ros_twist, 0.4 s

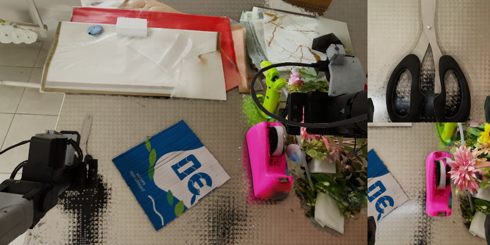R 280 -279 316, 48 0 -88, 0 -100 -1, 98. L 283 210 44, 57 1 -82, 2 -100 0, 98. Camera 10 -3 714, 53 -9 -84, -1 -100 9

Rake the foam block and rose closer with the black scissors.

right_twist: {linear: {x: 0.000, y: 0.000, z: 0.000}, angular: {x: 0.00, y: 0.00, z: 0.00}}
right_gripper: {position: 0.098}
left_twist: {linear: {x: 0.007, y: 0.003, z: -0.033}, angular: {x: 0.00, y: 0.00, z: 0.00}}
left_gripper: {position: 0.098}
